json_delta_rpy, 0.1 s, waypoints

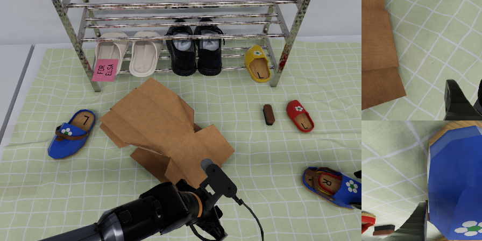R 234 -433 53, 29 54 -79, -88 47 -1, 86. L 175 -25 141, 22 -42 -88, -83 -56 6, 25. Camera 6 50 777, 54 -2 -84, -3 -100 0

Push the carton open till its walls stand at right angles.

{"right": {"position": {"x": -0.8, "y": 19.5, "z": 29.9}, "rotation": {"roll": -7.9, "pitch": -5.0, "yaw": 12.5}, "grip": 0.24}, "left": {"position": {"x": 31.0, "y": 46.1, "z": 14.6}, "rotation": {"roll": -3.8, "pitch": 6.4, "yaw": 14.1}, "grip": 0.14}}
